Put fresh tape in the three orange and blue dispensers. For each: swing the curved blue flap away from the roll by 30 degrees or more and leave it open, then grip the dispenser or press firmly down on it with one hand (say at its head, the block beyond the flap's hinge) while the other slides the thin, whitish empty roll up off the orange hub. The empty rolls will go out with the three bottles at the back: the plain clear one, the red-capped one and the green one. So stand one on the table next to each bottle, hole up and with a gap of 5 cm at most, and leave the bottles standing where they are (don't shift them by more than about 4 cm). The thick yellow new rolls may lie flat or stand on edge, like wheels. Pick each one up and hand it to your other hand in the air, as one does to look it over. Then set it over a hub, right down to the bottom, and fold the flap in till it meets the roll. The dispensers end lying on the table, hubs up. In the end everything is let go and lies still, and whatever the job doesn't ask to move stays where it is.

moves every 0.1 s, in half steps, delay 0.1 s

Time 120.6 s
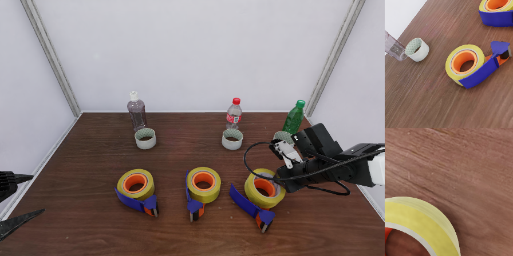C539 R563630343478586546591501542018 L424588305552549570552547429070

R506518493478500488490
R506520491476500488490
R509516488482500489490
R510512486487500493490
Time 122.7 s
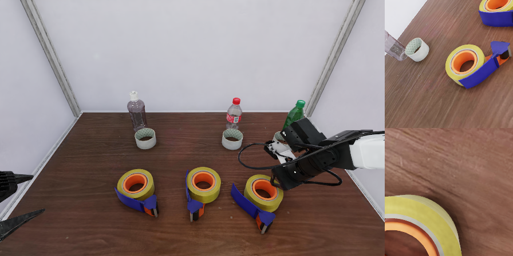C539 R563632342483592535591501541033 L424588305552549570552547429070

R502508499
R500508498
R500508498
R500508498
R499486496
R495464495497498497500
R465452485493492496500
R433440477491486494500
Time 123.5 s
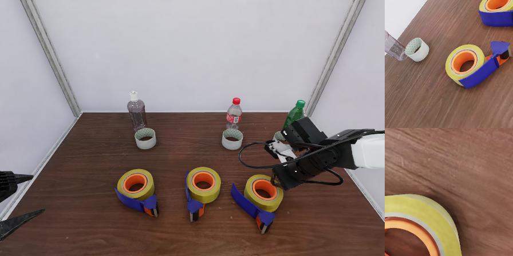C539 R563631342484592534591501541033 L424588305552549570552547429070

R402438463488480491500
R391450450481480487500
R392470445474484481500
R396482444473486477500
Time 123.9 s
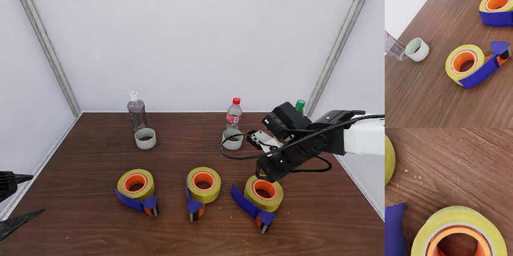C539 R546619340479593531584502554033 L424588305552549570552547429070

R403516443475486477500
R409544445477486478500
R431574452481490479500
R445588464484492482500
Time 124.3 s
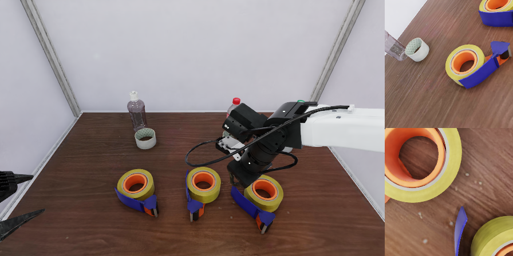C539 R528621333483597518578502563033 L424588305552549570552547429070

R468582478491498487500
R479570493497500495500
R489544501
R498532500
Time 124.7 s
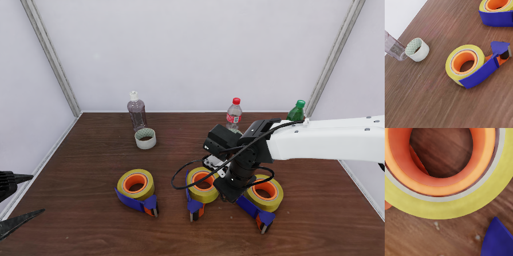C539 R523633329488599512576501565033 L424588305552549570552547429070

R514522510
R529518517
R544516521
R555510528
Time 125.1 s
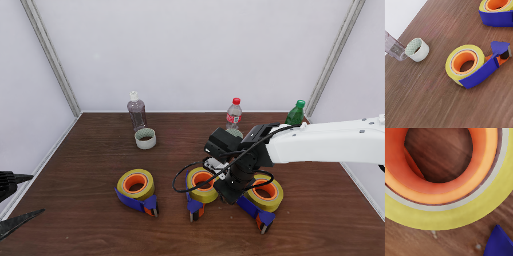C539 R524635331487598513576501565033 L424588305552549570552547429070

R555504520
R550498512
R536490503
R527488500
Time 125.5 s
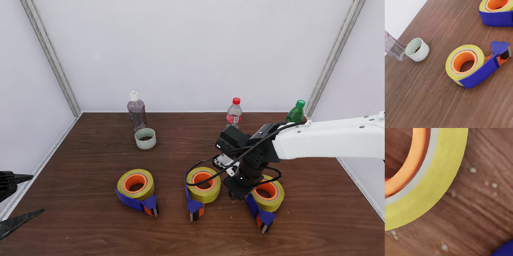C539 R531637335489599513577501564033 L424588305552549570552547429070

R517484498
R507478496
R501454494499500496500
R493430494500502498500
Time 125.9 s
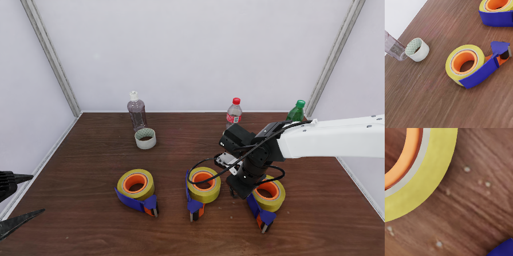C539 R532636335488598513576501565033 L424588305552549570552547429070

R523402497508512502500
R561388496514520503500
R619390494519534507500
R659406498523544506500
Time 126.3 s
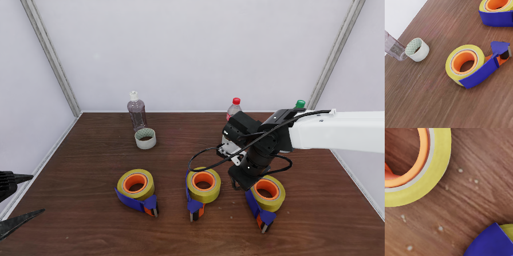C539 R534624336484597518578501562033 L424588305552549570552547429070

R677438500523550506500
R671458501524548504500
R638474501522540503500
R610482506520532503500
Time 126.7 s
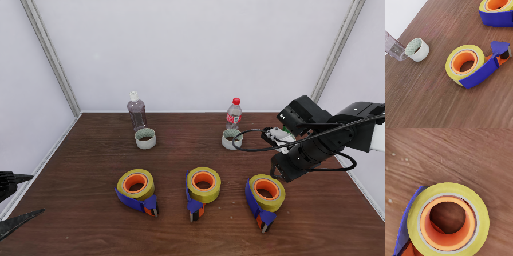C539 R559613335485593533591500542033 L424588305552549570552547429070

R562488509514518501500
R531496510508508500500
R511500507
R505502503
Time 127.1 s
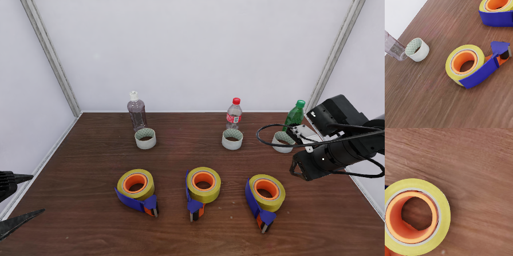C539 R569611336486590541595500532033 L424588305552549570552547429070

R506502501
R506500501
R506500501
R506500501
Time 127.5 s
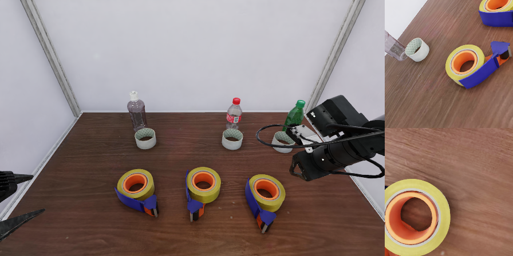C539 R569611336486590541595499532033 L424588305552549570552547429070

R504500501
hold
hold
hold
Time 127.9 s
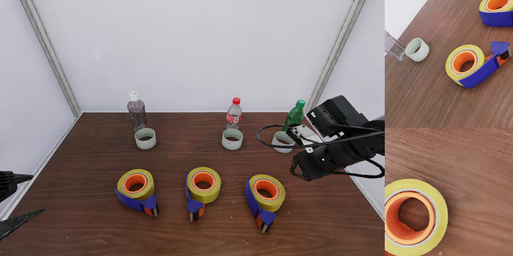C539 R570611336487590541595499532033 L424588305552549570552547429070

hold
hold
hold
hold
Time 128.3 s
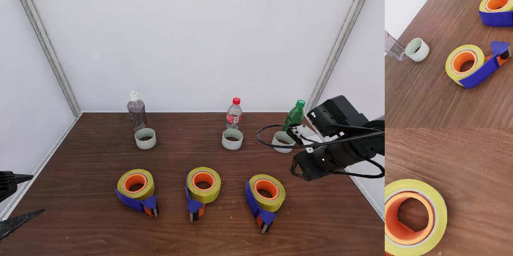C539 R570611336488590542595498532033 L424588305552549570552547429070

hold
hold
hold
hold
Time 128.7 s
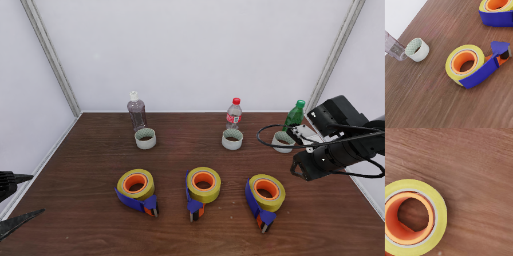C539 R570611336488590542595498532033 L424588305552549570552547429070

hold
hold
hold
hold
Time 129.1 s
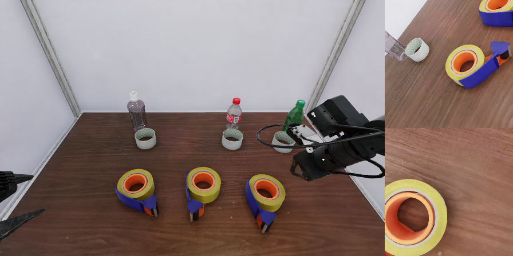C539 R570611336488590542595498532033 L424588305552549570552547429070

done
